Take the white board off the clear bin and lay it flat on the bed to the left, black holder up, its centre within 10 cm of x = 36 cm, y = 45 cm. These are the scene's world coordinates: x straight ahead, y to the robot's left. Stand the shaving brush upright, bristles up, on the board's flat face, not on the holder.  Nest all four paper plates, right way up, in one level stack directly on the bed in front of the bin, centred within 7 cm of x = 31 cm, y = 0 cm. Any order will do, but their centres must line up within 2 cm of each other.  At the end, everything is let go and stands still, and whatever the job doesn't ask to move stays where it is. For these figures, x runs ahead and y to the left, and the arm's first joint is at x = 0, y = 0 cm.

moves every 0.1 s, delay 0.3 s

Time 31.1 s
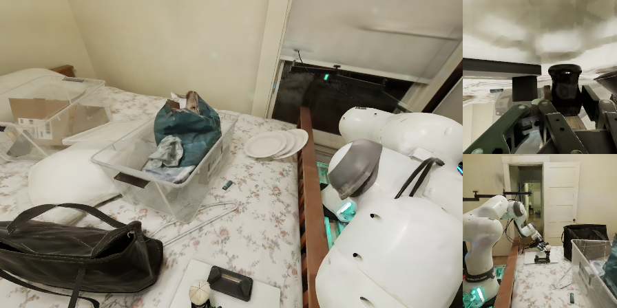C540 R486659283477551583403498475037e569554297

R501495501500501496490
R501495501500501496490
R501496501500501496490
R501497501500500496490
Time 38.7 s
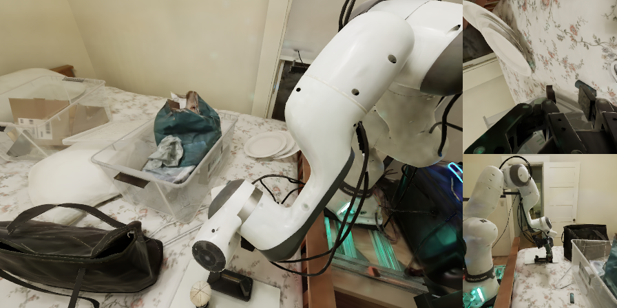C540 R518634357530550581458584464032e567507334

R520501541496496490500
R521502546496496489500
R519501537496497491500
R520501538496497490500
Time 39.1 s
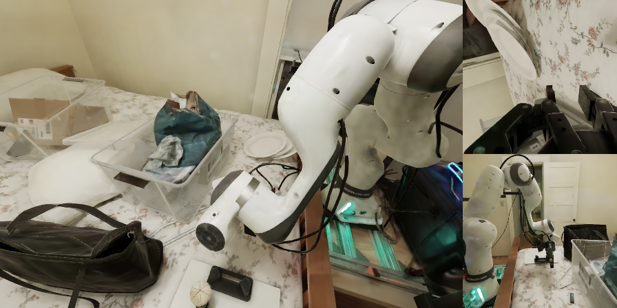C540 R522636368533547582468587463032e566507337

R520502539496497489500
R521503544496496488500
R518503536496497491500
R519505537496497490500
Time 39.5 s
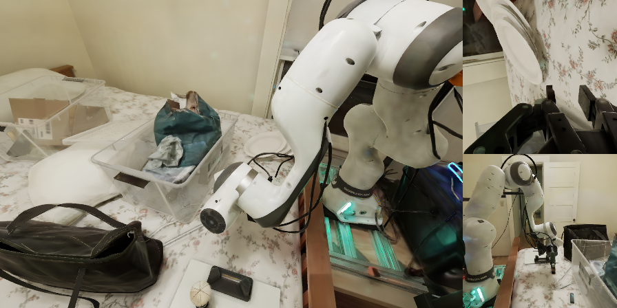C540 R525638380537544582477589462032e565507340

R519506539497497489500
R520508544497497488500
R518507535497497490500
R518508536497498490500
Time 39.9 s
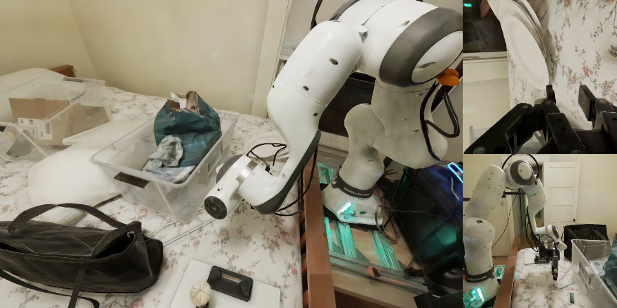C540 R528639391539542582486591460032e563507344

R518508538497497489500
R519508543496497488500
R517507535496498490500
R518508536496498490500
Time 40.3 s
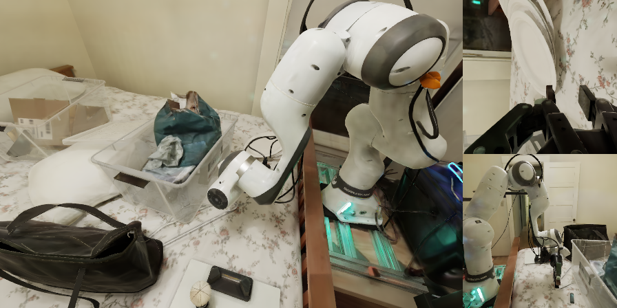C540 R532641402542538582496592460032e560509346

R518508537497498490500
R520510541497497489500
R517508531497498491500
R518514531497498492500
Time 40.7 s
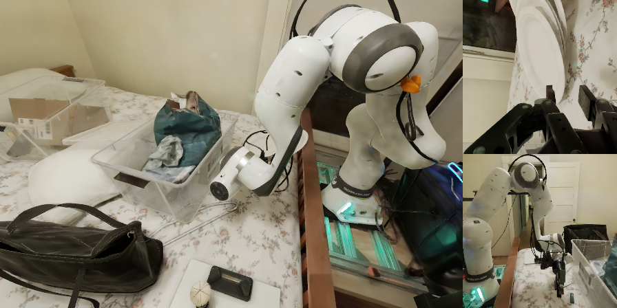C540 R535643414545534583505591459032e557512349

R516517529496498493500
R515518528497498493500
R512514522497499494500
R509515518497499496500
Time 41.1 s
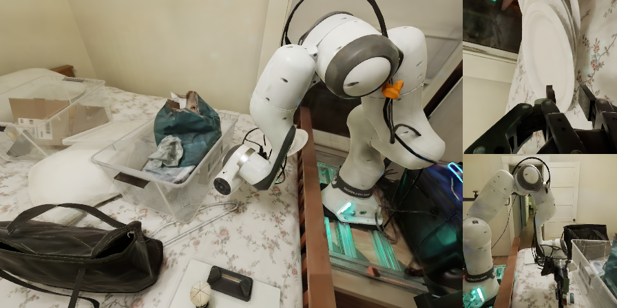C540 R539646424546531583513590459032e553516352

R507515514497499497500
R506514512497499498500
R506512511498499498500
R506511509
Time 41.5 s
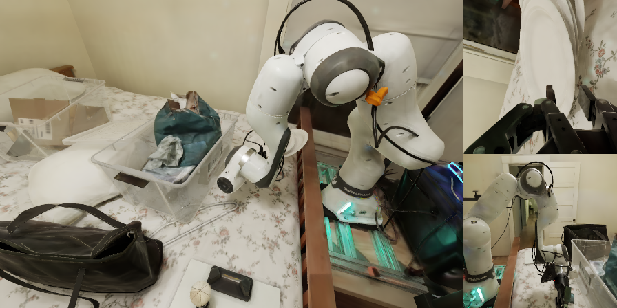C540 R542651430547529583518589459032e550520354

R505508508
R505508507
R505508507
R506508507
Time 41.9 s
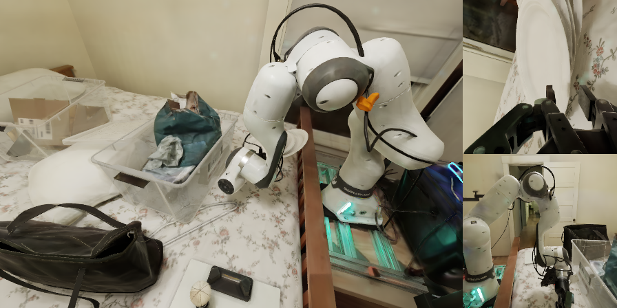C540 R543655433547529584519589459032e547523355

R506507506
R505505505
R505503504
R504501503
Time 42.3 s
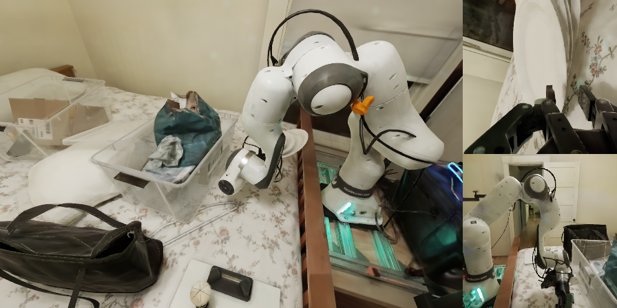C540 R543657434547529584520589458032e546525355

R504500502
R504500502
R505500502
R505499502
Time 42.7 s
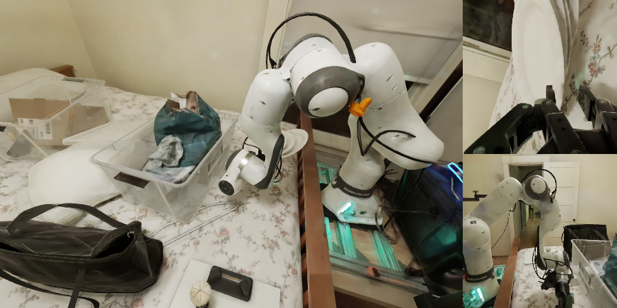C540 R543658435547528584521589458032e545527355

R505498501
R505498499
R504497498
R502497497
R500496498
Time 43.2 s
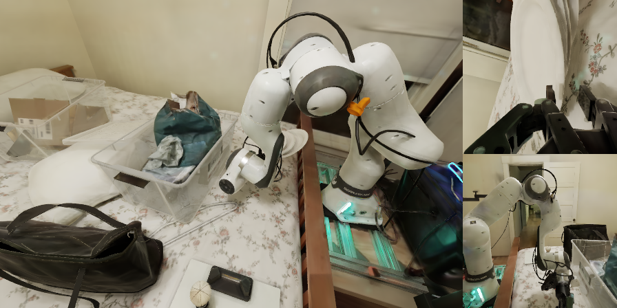C540 R543659436547529583520588458032e545527356

R499497498
R499498498
hold
hold
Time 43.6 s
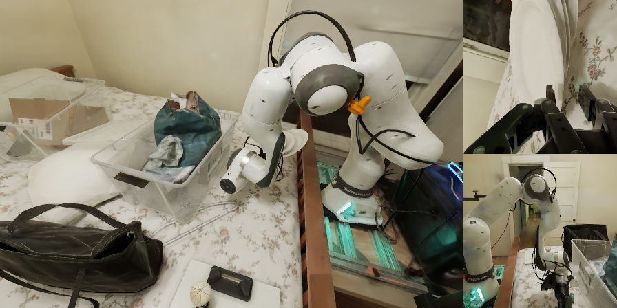C540 R544659436547530583520588457032e546526356

hold
hold
R498502501
R496503503501499501500
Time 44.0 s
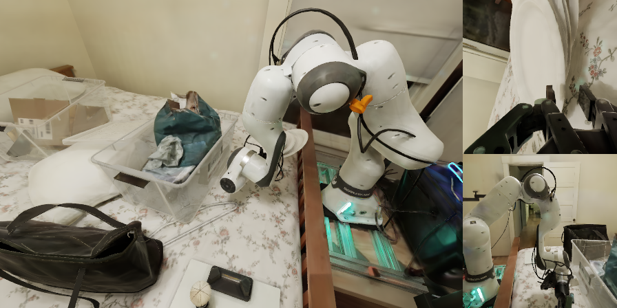C540 R544658435547530583519588457032e546525356

R497504508501498501500
R498506514502498502500
R504506521
R509507526
R512508528
R512508527
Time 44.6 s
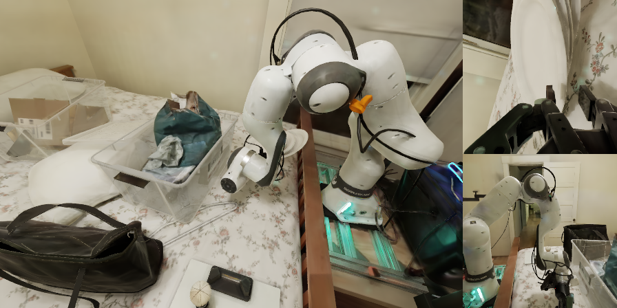C540 R543658437545531584519589458032e546525356

R509507522
R506507516
R503506511
R501505507
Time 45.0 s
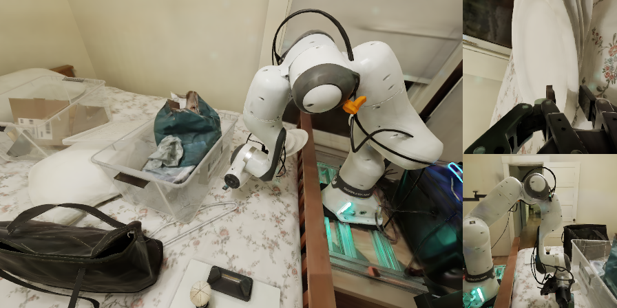C540 R546659443544531584519589458032e546526359

R500504506
R500504506
R500504506
R500504506
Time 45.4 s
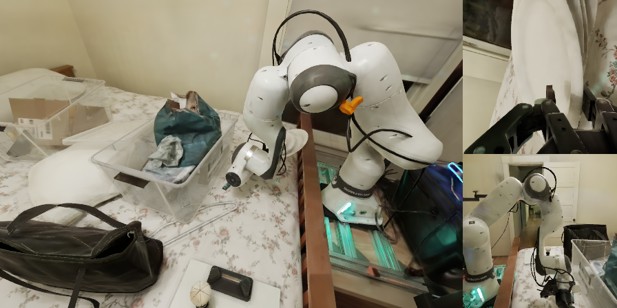C540 R547659445544531584519589458032e545526360

R500504505501500500468
R499503504501500500468
R497502503501499500471
R496501502501499500482
R497500501500500500489
R498499500500500500490
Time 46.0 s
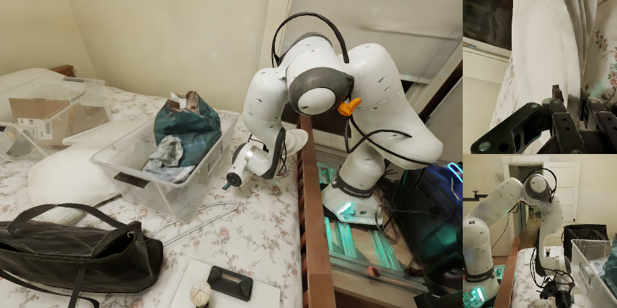C540 R548660446545530584519589458014e545527360

R498494499500500500490
R497490498
R495483491500500501490
R492475484500500502490
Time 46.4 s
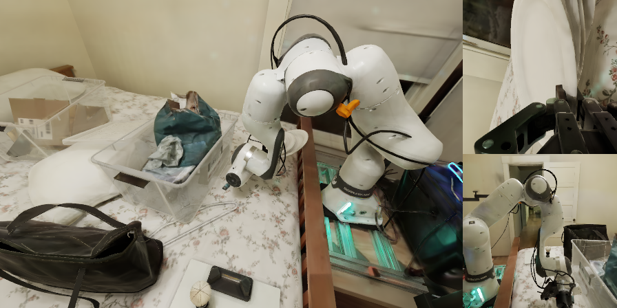C540 R547661447544530585519589459011e544528360

R491470470499499504490
R493466459499500505490
R499467458500501504490
R504472452500501504490
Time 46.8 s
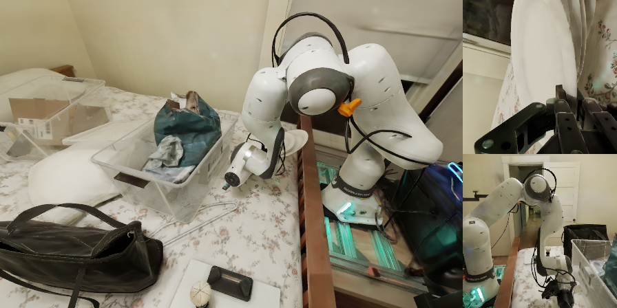C540 R544659446542531585517590459011e545527359

R507477448500501505490
R509480445500501505490
R510482456500502504490
R509482456500502504490
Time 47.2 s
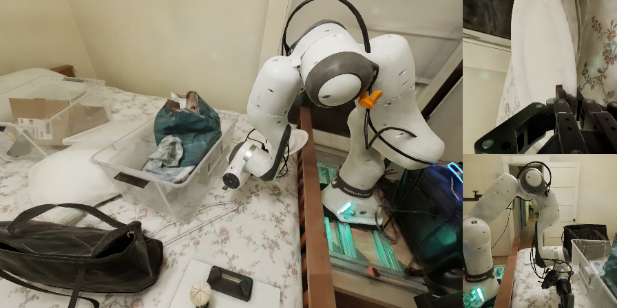C540 R540654436539534586513590459011e550520354

R509482455500502504490
R509483450500502505490
R509483459501501504490
R509484457501501504490
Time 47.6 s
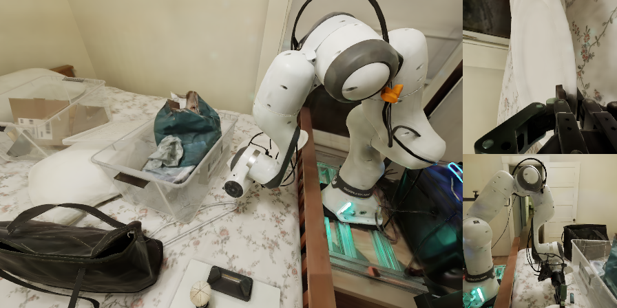C540 R539652423536537586508590458011e554515350

R510485455501501504490
R510486450500502504490
R510486460500502503490
R510487459501501503490
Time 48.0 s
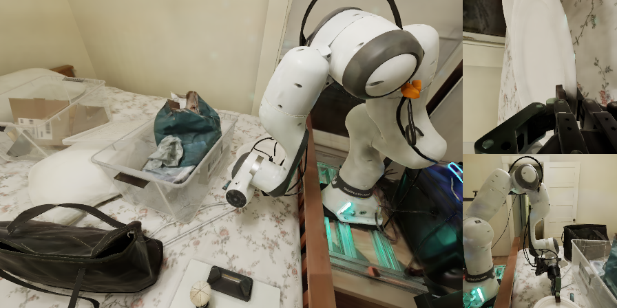C540 R538651413533539586504591458011e557513347

R510487457501501504490
R511488452501501505490
R511488461501501503490
R509487459501501503490
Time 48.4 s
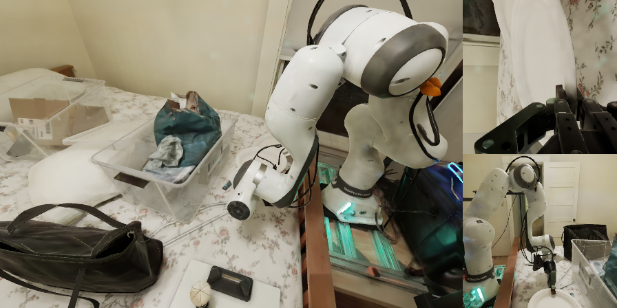C540 R537651399531541586499590457011e559511342

R508488458501502504490
R507489453501502504490
R506488462501501503490
R505491460502501502490
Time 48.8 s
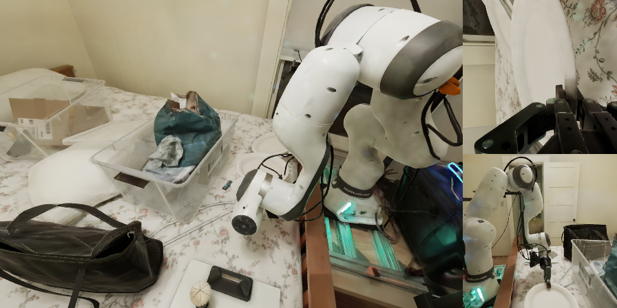C540 R537651389528543586495590456011e562510339

R505493458502501502490
R504496456502502502490
R504497464
R504500469502502500490
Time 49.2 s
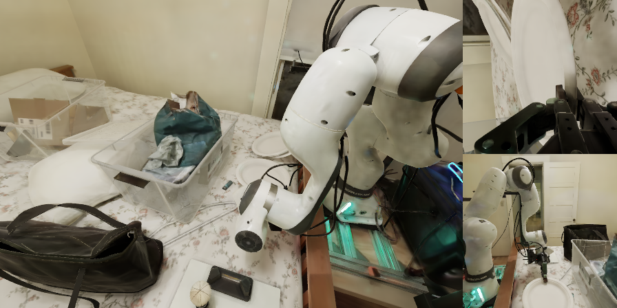C540 R537652376525546585490589455011e564510335

R505502475503502500490
R505503477503502499490
R506502479503502499490
R506501481503502498490
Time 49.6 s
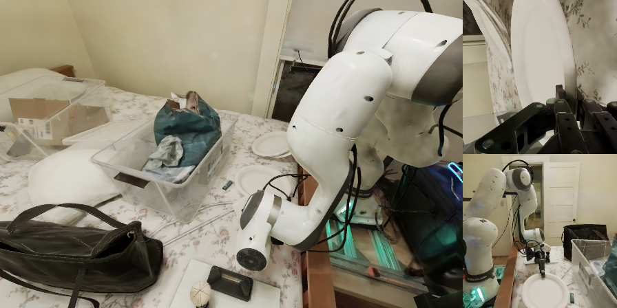C540 R535652365523547585487588454011e565511331

R507499485503502498490
R507499487503502498490
R508499487503502498490
R508499487503502498490
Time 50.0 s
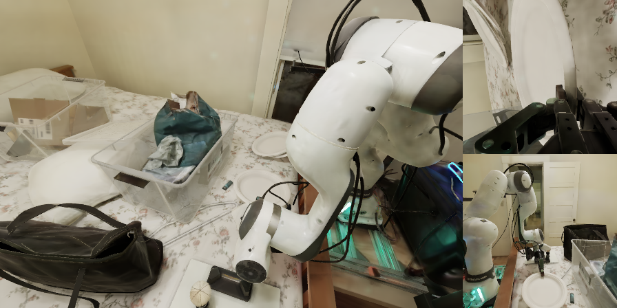C540 R534654360522548585486588455011e564513329

R508499487503502498490
R508498488503502497490
R509497491503502497490
R510496493502502497490
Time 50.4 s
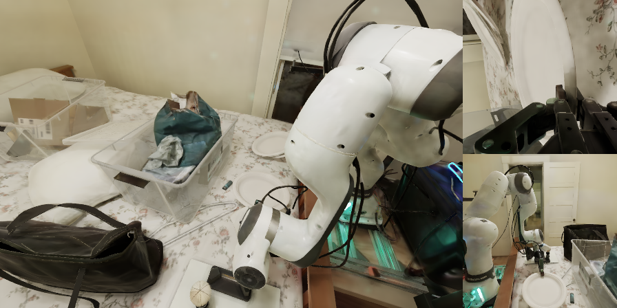C540 R533656358522548585486588455011e563515328

R511495495502502497490
R511494495502502497490
R511494495502502497490
R508495495502501498490
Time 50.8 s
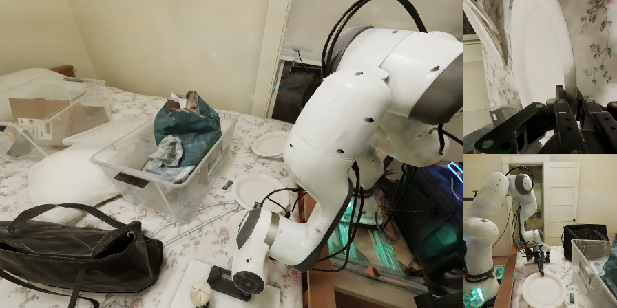C540 R533657357522547585486588455011e562516327

R505496497
R502498498
hold
hold
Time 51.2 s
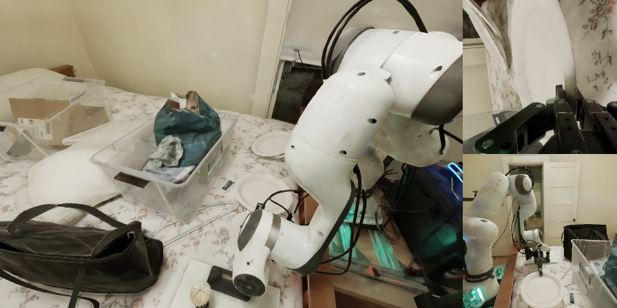C540 R535656355524546586486589457011e563516326

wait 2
R503504501499499499490
R506508501498498499490
R508515501497497499490
R509522501497496500490
R507522501497497500490
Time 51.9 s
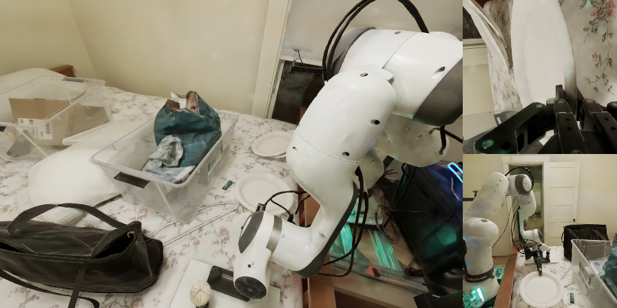C540 R536655355524545586487589457011e563517326

R504519502497497501490
R500513501498497502490
R498508501498498503490
R496505500498498503514
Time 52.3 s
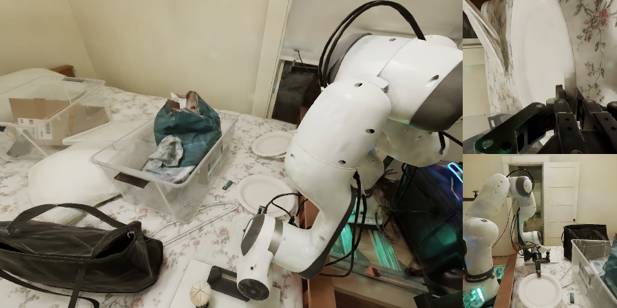C540 R538659355524545586489589456011e562518325

R496504500498498503513
R496504500498498503513
R496504500498498503500
R496503498498498503500
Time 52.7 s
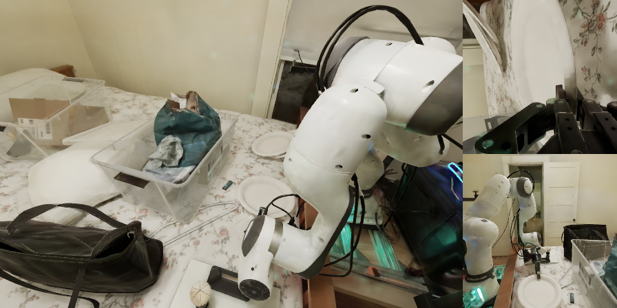C540 R539661355524545586490589456015e561520324

R498501496
R498499490
R496496483
R494488476
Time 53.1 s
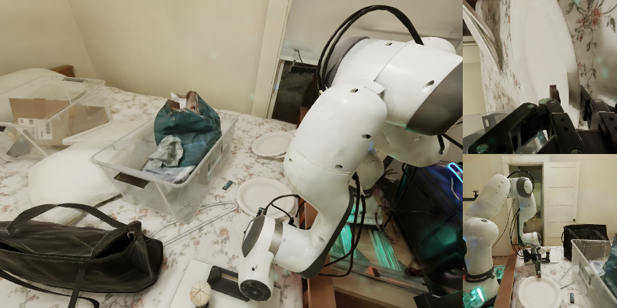C540 R538662355522547586489588455024e561520324

R493479472
R496465478
R499454485501502498500
R505451505501502496500
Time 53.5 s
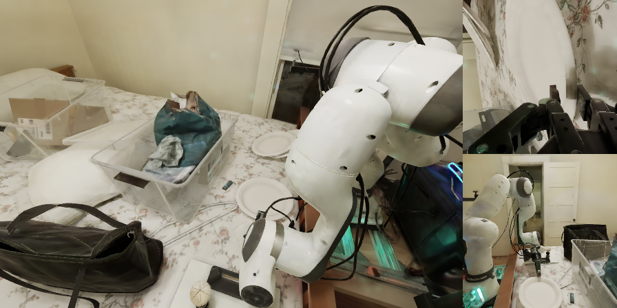C540 R536662351520548585489588453024e562520324

R509452523500503494500
R515464539499503492512
R518475550498504491512
R519484554498503491510
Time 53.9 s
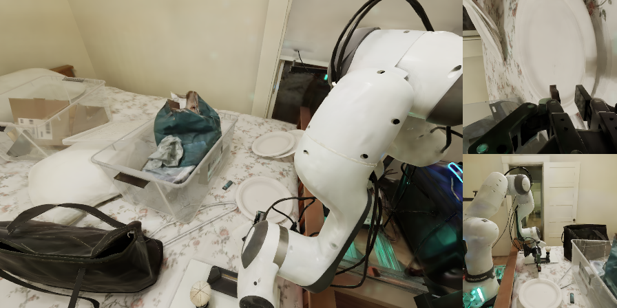C540 R533654346519547586488588454024e565516324

R514490541498501493500
R512494539497500494500
R512495540497500494500
R512495545496500493500
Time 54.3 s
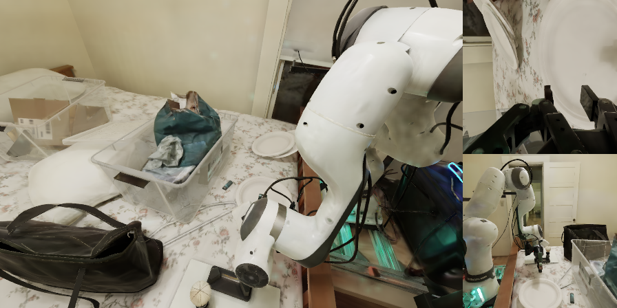C540 R537646359526545586492589456036e567509331

R510495538496500494500
R510494540496501494500
R510494541496501494500
R511494545496501494500
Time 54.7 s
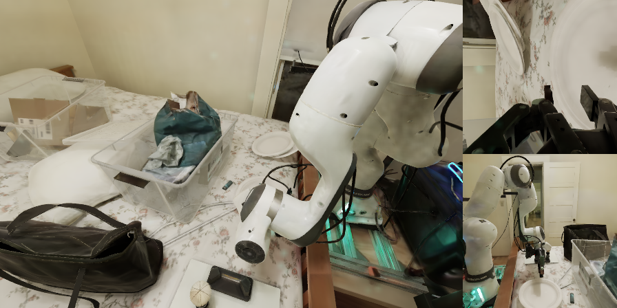C540 R539646371529544585497589455036e567507335

R510495537496500495500
R510495538496500495500
R511495540496500495500
R511494545496500495500
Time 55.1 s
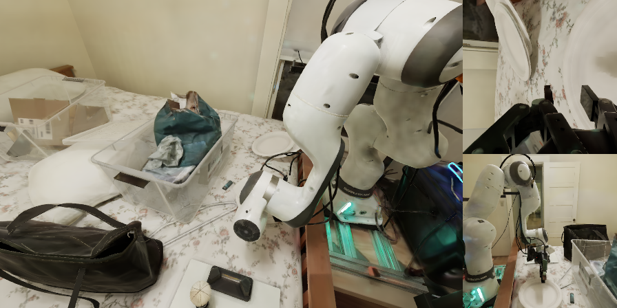C540 R542645383532543585500589455036e566506340

R510495537496501496500
R510495538496501496500
R510495540496501496500
R511495544496500495500
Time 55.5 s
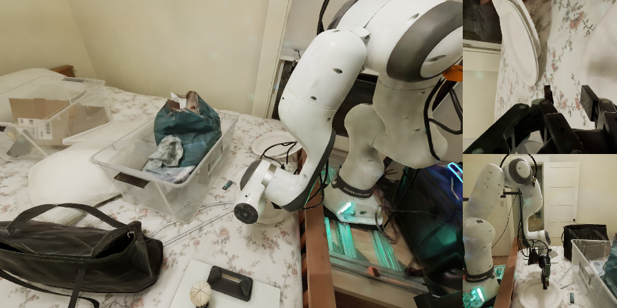C540 R544645395534542584504589454036e565505344

R510495536496500496500
R511495537496501496500
R510495539497501496500
R511495544497501496500
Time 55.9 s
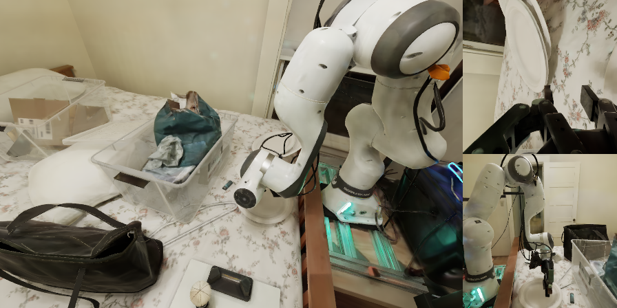C540 R546645407536541584507588454036e564505349

R509496536497501497500
R510500538496501496500
R510503539496500496500
R510505541497500496500
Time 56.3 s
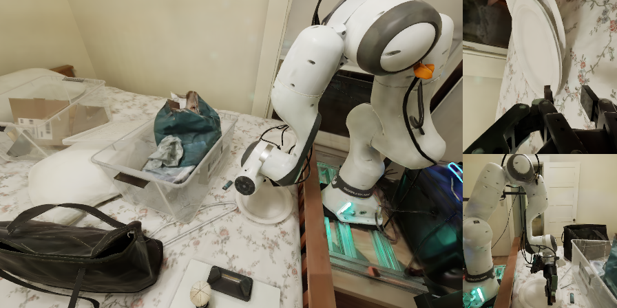C540 R549644418538540583509588453036e563505353

R512515540497501496500
R511522536498501496500
R508525530498500496500
R503526523499500497500
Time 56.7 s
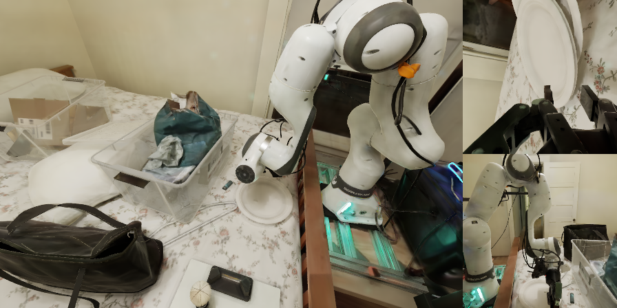C540 R551645430540541582511587452036e562506358

R500525516
R498523513
R497520511e484519508
R498517510e487515509
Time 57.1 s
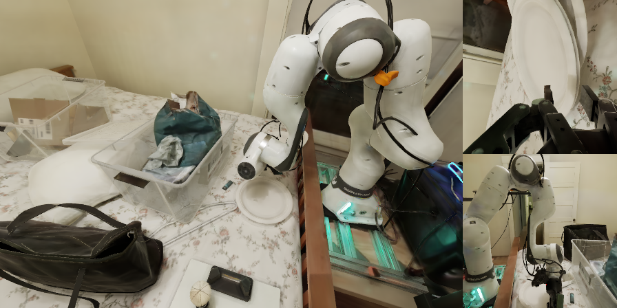C540 R555650436541541581513586450036e558509360

R498513508
R498512507
R498512506
R498513505
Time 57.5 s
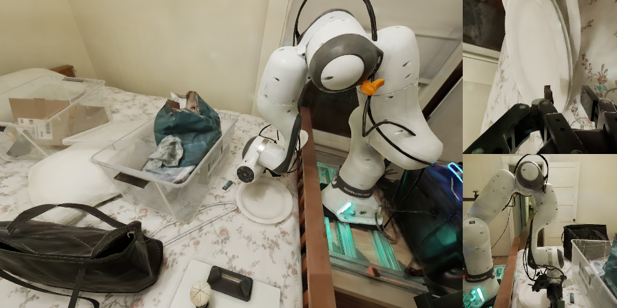C540 R555656439542540582514586450036e553515361

R499512505
R499510504
R498507504
R498505504
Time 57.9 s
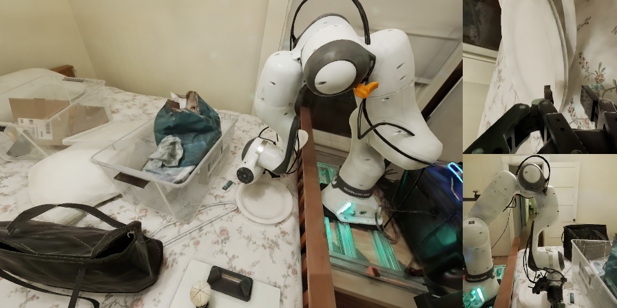C540 R555658439542540581514586450036e551517361

R498504503
R498504503
R499503503
R499502502
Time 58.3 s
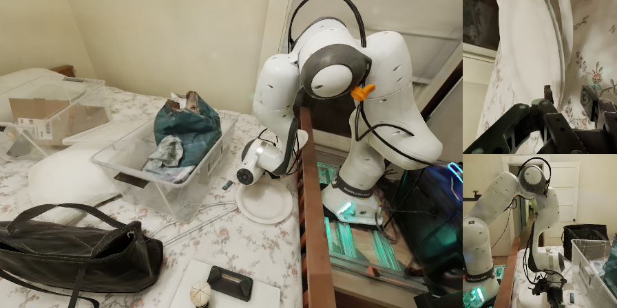C540 R555660440542540582514586451036e550519362

hold
hold
hold
hold
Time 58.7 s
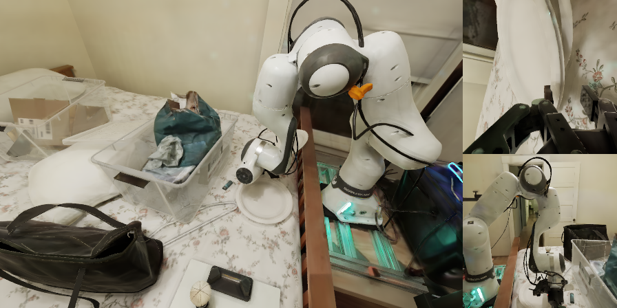C540 R555661441542541581513586450036e550519363

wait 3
R499500502500502500500
R497501504500504500500
R499504510500505501500
R503506515500507501500
R510507521499506500500
R514508524499505499500
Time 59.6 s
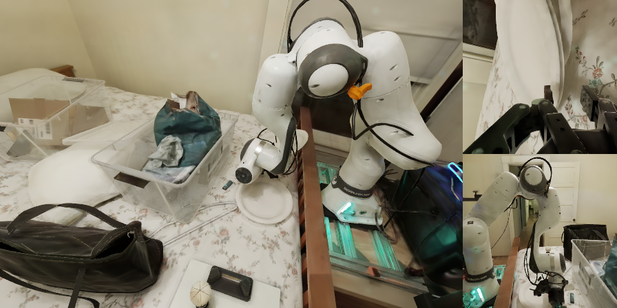C540 R554661441542541581513586450036e550519363

R516508525499503499500
R514507526
R510505521
R507504516
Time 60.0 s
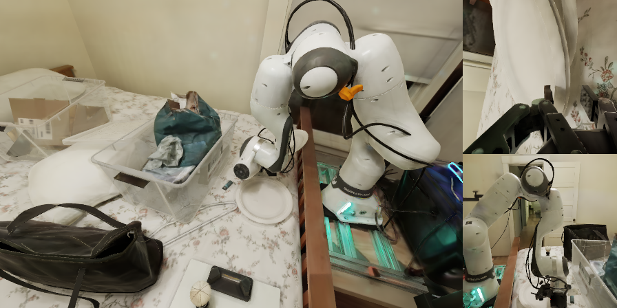C540 R556663446545542579509586449036e548521367

R503502509
R500500505
R499499504
R499499504
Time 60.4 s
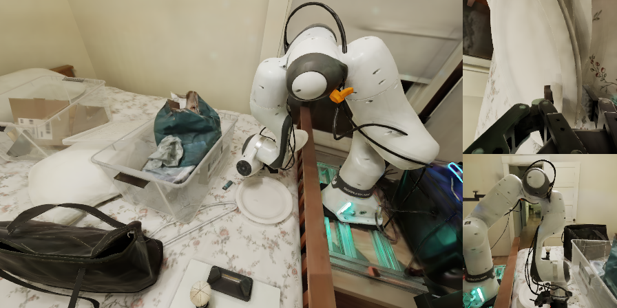C540 R560665452546542578510585449036e547524370

R499499503
R500499503
R500498503500500500464
R500498502500500500464
R499499501500500500467
R499499500500500500478
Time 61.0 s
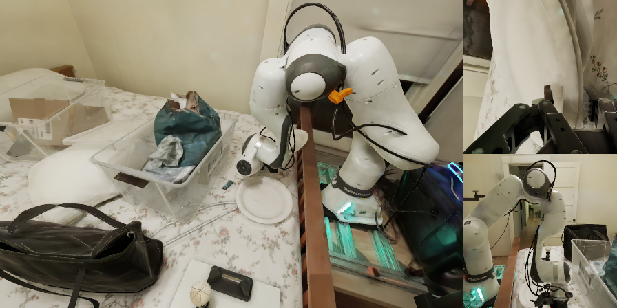C540 R560665452546542578509585449036e547524370

R500499499500500500484
R500499498500500500484
R499495497500500500485
R497491496
